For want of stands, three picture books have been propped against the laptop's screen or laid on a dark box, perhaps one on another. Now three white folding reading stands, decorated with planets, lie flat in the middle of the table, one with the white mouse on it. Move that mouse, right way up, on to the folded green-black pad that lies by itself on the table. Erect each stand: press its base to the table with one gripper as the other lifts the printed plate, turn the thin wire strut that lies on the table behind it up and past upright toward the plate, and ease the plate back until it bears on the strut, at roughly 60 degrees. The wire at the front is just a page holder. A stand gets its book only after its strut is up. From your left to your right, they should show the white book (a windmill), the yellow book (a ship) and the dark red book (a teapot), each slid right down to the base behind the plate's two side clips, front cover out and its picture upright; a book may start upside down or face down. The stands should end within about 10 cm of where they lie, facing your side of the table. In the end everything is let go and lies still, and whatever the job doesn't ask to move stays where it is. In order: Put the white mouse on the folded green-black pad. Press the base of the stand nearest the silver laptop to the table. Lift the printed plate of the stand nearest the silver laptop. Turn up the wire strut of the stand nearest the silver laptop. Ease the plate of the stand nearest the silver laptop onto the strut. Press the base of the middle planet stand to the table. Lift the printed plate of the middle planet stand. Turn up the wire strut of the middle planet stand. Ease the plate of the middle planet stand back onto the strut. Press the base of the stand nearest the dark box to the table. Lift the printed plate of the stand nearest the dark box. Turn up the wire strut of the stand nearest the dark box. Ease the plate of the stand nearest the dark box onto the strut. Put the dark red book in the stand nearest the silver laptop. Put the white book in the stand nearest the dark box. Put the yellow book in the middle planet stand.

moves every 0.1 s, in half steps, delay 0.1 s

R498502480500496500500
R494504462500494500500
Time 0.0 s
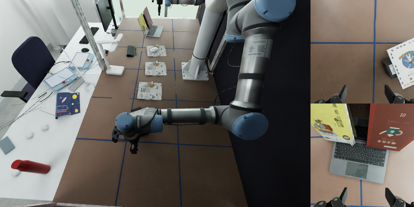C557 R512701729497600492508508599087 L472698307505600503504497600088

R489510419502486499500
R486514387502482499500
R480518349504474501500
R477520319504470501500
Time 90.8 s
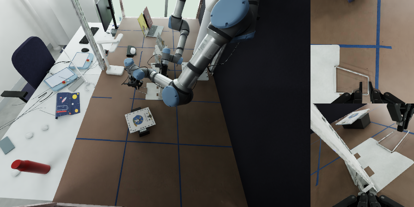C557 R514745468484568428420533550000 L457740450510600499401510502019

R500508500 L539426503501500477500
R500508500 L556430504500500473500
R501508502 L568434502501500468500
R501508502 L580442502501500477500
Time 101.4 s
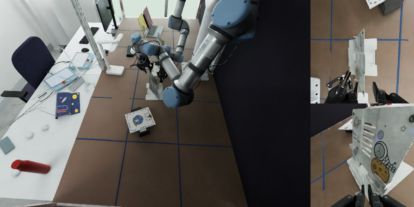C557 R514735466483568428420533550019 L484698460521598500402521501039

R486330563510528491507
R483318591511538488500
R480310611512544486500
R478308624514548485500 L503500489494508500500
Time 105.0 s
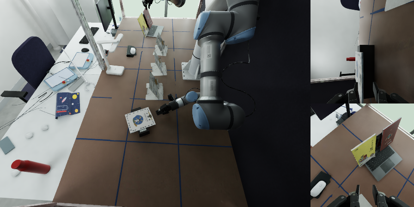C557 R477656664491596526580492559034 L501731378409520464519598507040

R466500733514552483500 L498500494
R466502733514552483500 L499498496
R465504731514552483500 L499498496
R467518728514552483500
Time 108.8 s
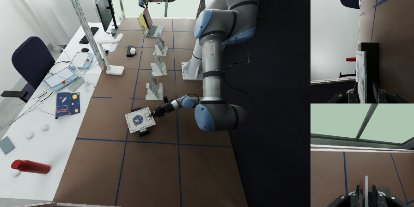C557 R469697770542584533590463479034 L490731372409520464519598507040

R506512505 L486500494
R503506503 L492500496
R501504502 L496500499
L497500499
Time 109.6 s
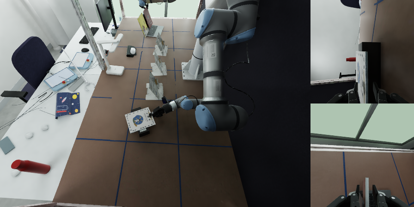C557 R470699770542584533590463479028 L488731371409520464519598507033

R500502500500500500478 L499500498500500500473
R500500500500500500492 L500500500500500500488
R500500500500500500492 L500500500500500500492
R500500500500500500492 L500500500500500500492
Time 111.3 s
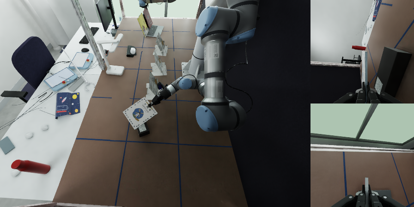C557 R469699771542584533591463479008 L487704380423525441510596527006

L501426611559396513495
L502428615559394513495
L500428615559394513495
L501430617558394511495
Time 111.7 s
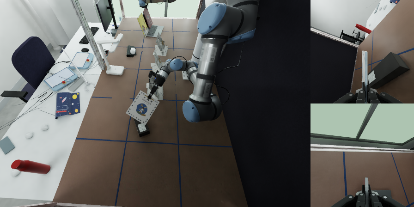C557 R469699771542584533591463479008 L487695393453538421488586549006

L500430620558394511495
L500430621558394511495
L498432622559394513495
L497432625559394513495
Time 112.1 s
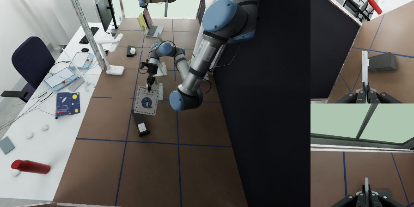C557 R469699771542584533591463479008 L487688406487557419460572557006

L497432625559394513495
L495432625558394511495
L495432625558394511495
L493430626558394511495
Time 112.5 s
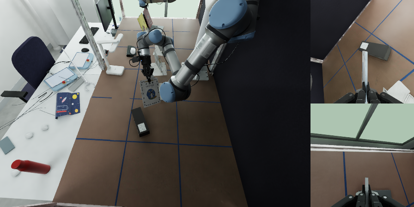C557 R469699771542584533591463479008 L487680421516575436433556549006

L491430626558394511495
L491432624556396512495
L490436621556400512495
L485466605547414510495
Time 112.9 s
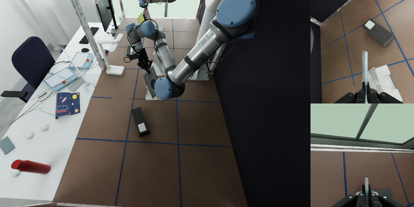C557 R469699771542584533591463479008 L487672435534588468413543526006

L482496589540426508495
L481522560528450504495
L482540537518468503495
L487536519511482501495
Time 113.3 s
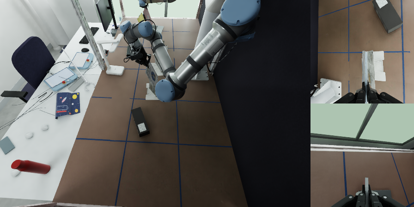C557 R469699771542584533591463479008 L485671446536593495407537504006

L492526507504490501495
L497516503
L501510502
L503506501
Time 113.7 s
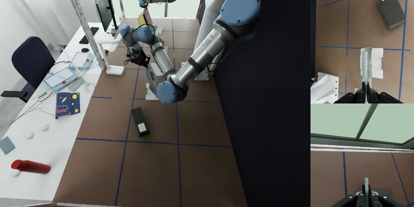C557 R469699771542584533591463479008 L483674448536593500407536500006

L503504501
hold
hold
hold
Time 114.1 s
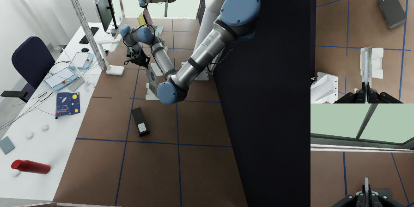C557 R469699771542584533591463479008 L483675448536593500407536499006

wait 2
L496510501
L492522500
L488534502499502503495
L486544502
L486546502
L488546502
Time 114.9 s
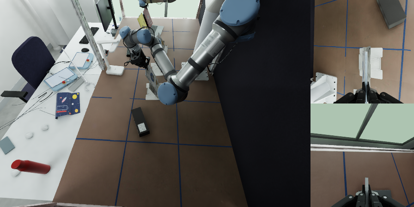C557 R469699771542584533591463479008 L482678448536593500407536500006

L492542502
L498538501
L502534499
L504532499
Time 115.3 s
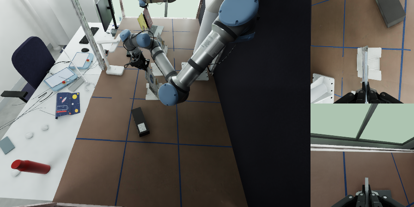C557 R469699771542584533591463479008 L481683449535594500406535500006

L504532501499500498495
L504532501
L504532501499500496495
L506530500501500496495
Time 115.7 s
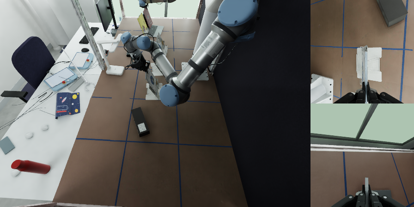C557 R469699771542584533591463479008 L482687449536593500407536500006

L506530500500500494495
L506530500
L508532500
L510536499500500494495
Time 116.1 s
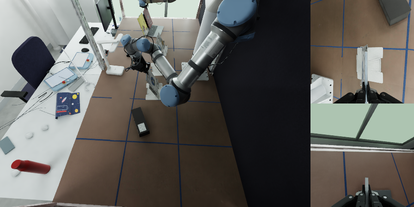C557 R469699771542584533591463479008 L483691449538593500407538500006

L515538500
L516542499500500494495
L516544499
L516546499500500494495
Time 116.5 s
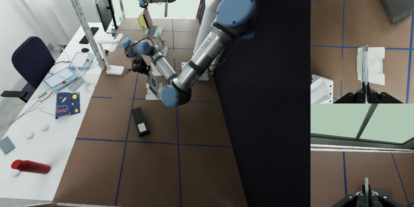C557 R469699771542584533591463479008 L484695449540592500408540500006

L516544499
L516540499
L513530500
L508520500
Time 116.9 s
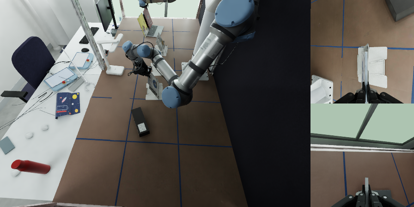C557 R469699771542584533591463479008 L486700449542591500409542500006

L504512501
L502506499
hold
hold
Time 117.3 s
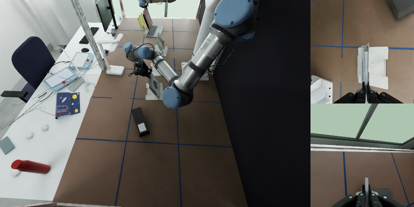C557 R469699771542584533591463479008 L487702449542591500409542500006

hold
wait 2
R506486500 L498498501499500498529
R510470499 L498498501499500498529
R522438495 L498496501499500498529
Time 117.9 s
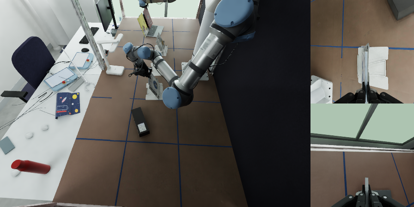C557 R470699770542584533590463479008 L487703449542591500409542500006

R530406495 L497496503500500500529
R534368481505488484492 L492484502500500500518
R534338466509476468492 L487474500
R522320449515460447492 L479458500
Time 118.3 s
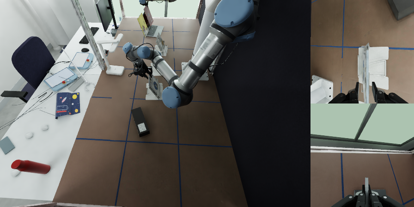C557 R472689769543583534590461480008 L487702449543590499410543500034

R511310434520448431492 L473446500
R495304418522442418492 L463420503501502502500
R486302408522440409492 L454398506503502503500
R480300397520442404492 L469380549516506518500
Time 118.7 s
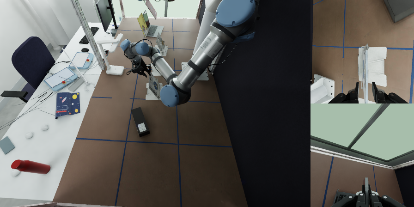C557 R475668763555567549579440493008 L484696449543590499410543500034

R474300389518446398492 L489370593530510535500
R466302377517450394492 L511364637543516551500
R461306368517456392492 L529364667553520561500
R455316357515464388492 L542364680557520568500
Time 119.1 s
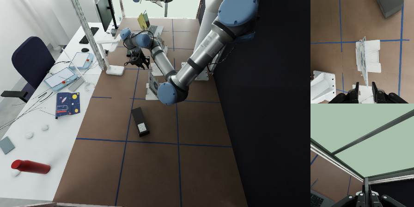C557 R473645750564537567548413502008 L481681458532595507405531507034

R450326348513470387492 L551366689559522569500
R453348337512482385492 L555364695562522571500
R454366328512492383492 L555362696564522570500
R477400319511512388492 L556360698564522570500
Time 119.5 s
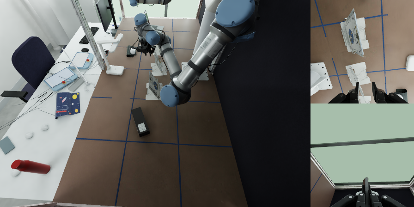C557 R468624733564502577503400500008 L486665481505596528402499520034

R500426313512528391492 L556360698564522570500
R541458311514552405492 L556358698564522572500
R577480310518570417492 L556356700566522571500
R606492310526584435492 L556354698566522571500
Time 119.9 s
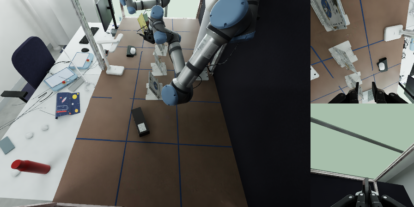C557 R467615714564473572463407497008 L491651502485586549408469525034

R625500310530592449492 L558352698566522571500
R627500303539596463492 L556356692564522570500
R625502297544598472492 L556358686561522569500
R609504288550598480492 L542386669551518557500
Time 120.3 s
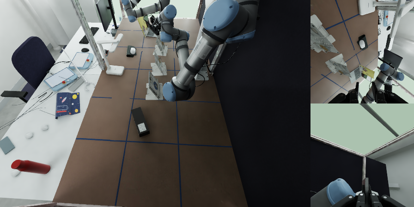C557 R480615692574448543440420506008 L497634526468562572425437521034

R598508283555600483492 L529410654544514547500
R574514276561598487492 L512446624530510530500
R556520271564598490492 L500474601519506519500
R533528270567596494492 L496490566511504509500
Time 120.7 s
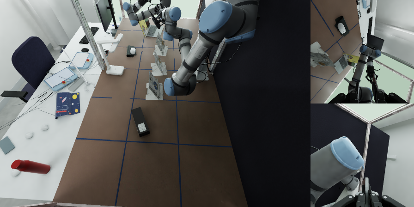C557 R494615667578437499438423515008 L501621546462537585444418511034

R516538271570594495492 L496498541506502505500
R499546282573588498492 L498500521
R488554294573584498492 L501500510
R482556323567572500492 L502500506
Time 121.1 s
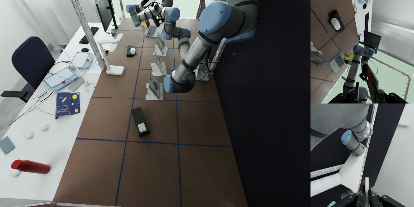C557 R499619639566442452442420518008 L500620554462532587448415508034

R479554347563562501492
R482546382551548501492
R484536409540538500492
R488524443527526500492
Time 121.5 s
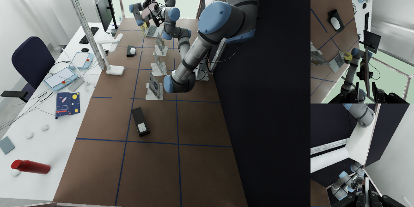C557 R496626616545462419447416510008 L500620555462531587448415508034

R493514464517516501492
R496506480509508501492
R499502490
R499500496
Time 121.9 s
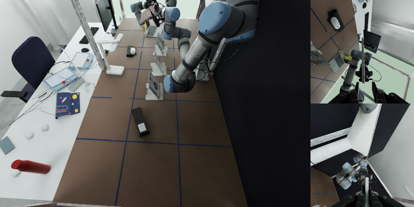C557 R495628611538470413448415507008 L501620555462531587448415508034

hold
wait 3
L494512514504498499500
L488522529508498498500
L482530543510496499500
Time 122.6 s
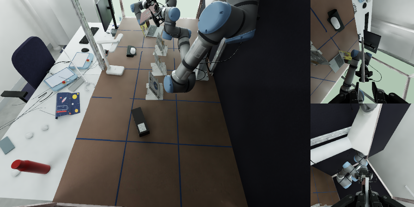C557 R495629610538470412448415507008 L500620555462531587447415507034

L479532555510498499500
L477528560506498500500
L475524562
L477520560
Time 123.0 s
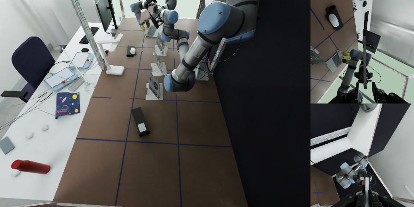C557 R495628610538470412448415507008 L498624560461528588447415504034

L477518555
L484512543
L490508528
L495504516
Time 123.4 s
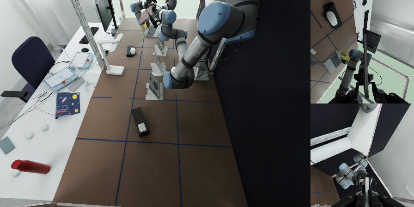C557 R495628610538470412448415507008 L495626567461528588447415503034

L497502509
L500500506
L499500504
hold
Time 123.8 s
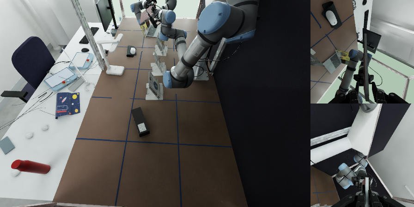C557 R495628610538470412448415507008 L495627568461528588447415503034

L501500502502500499466
L501500502502500499466
L501500502500500500466
hold
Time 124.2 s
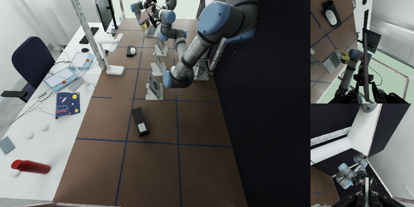C557 R495628610538470412448415507008 L495627568461528588447415503034

L500500500500500500479
L500502500499500498492
L500502500499500498492
L500502500499500498492
R500500500499500498526
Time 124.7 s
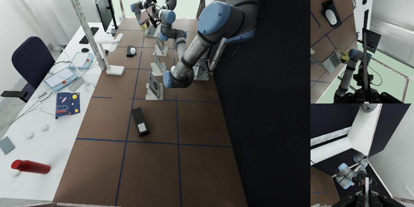C557 R495628610538470412448415507009 L495626568461527588447415502009

R500500500499500498526
R500500500499500498526
R500500500500500500526
R497504509500500500517
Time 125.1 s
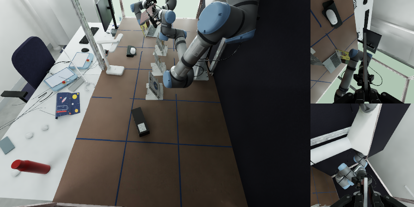C557 R495628610537470412448415507024 L495627569461528588446416503009

R491508519
R482516543
R472522565
R473502588490496495500
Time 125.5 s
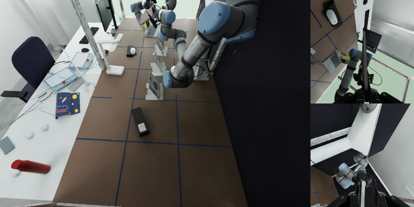C557 R494629612537470412448415507034 L495627569461528588446416503009

R478482603479490488500
R497430610459476477500 L500498500496506508492
R514384613442462468500 L501500502494512514492
R518362633432444471500 L506502506489526526492
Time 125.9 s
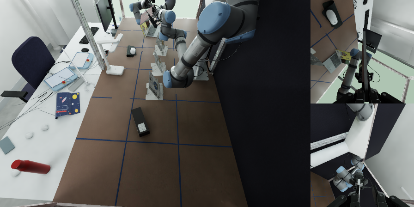C557 R492627623539461417444418512034 L495627569461528588447415504009

R519356653427430475500 L510508512484538534492
R511386681437416494500 L519516519478554545492
R503418702449408512500 L525522526474566552492
R497466711467406535500 L530532530474576556492
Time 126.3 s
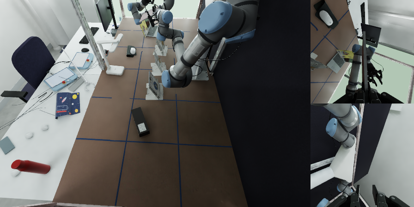C557 R494612638550438440433428518034 L496627570468529590457411513009

R491504712484408555500 L533538532472582559492
R486548702500418573500 L531546532471584561492
R478578691510426587500 L527552533471584561492
R466608674520440597500 L521556533471584561492
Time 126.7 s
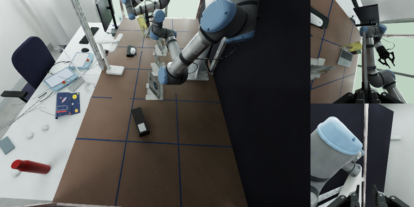C557 R494608663577442473440420503034 L499631574490535593486407533009

R455630663523450602500 L515560535472586563492
R435648648525462607500 L507560542474586563492
R419660636526470611500 L500562546475586562492
R398666622523478614500 L493562552477586562492
